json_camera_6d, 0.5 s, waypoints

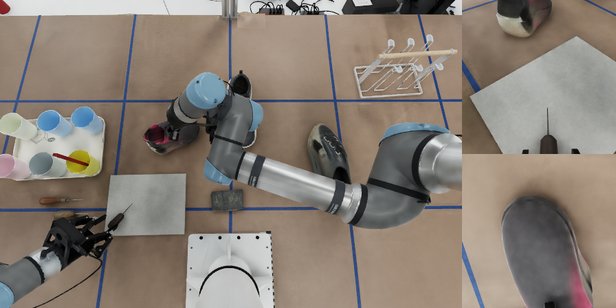R -201 -88 806, -49 17 86, -4 98 -21, 0. L -377 213 772, 37 -26 89, 80 58 -16, 46. Camera 859, 1 -27 -96
{"right": {"position": [-0.201, -0.088, 0.806], "rotation": [0.873, 0.134, 0.469, -0.036, 0.977, -0.212], "gripper": 0.000}, "left": {"position": [-0.377, 0.213, 0.772], "rotation": [0.480, -0.771, -0.419, 0.797, 0.583, -0.160], "gripper": 0.046}}

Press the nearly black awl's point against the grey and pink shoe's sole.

{"right": {"position": [-0.200, -0.085, 0.808], "rotation": [0.875, 0.134, 0.465, -0.035, 0.976, -0.215], "gripper": 0.000}, "left": {"position": [-0.376, 0.216, 0.781], "rotation": [0.478, -0.772, -0.418, 0.797, 0.581, -0.163], "gripper": 0.046}}
